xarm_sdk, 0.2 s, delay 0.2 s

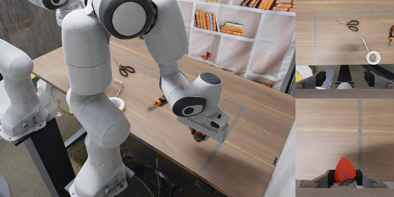R 306 -468 108, 2 -1 -100, 1 -100 1, 38. L 323 242 303, -2 0 -100, -3 -100 0, 78. Camera -321 -679 845, 60 45 -66, 60 -80 1
right.set_servo_cartesian([306.2, -467.9, 107.6, 179.6, -1.3, 0.6])
right.set_gripper_position(409)
left.set_servo_cartesian([323.4, 241.9, 303.2, 179.8, 1.2, -1.6])
left.set_gripper_position(847)

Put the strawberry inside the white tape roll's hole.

right.set_servo_cartesian([302.6, -466.9, 107.5, 180.1, -0.2, 0.1])
right.set_gripper_position(352)
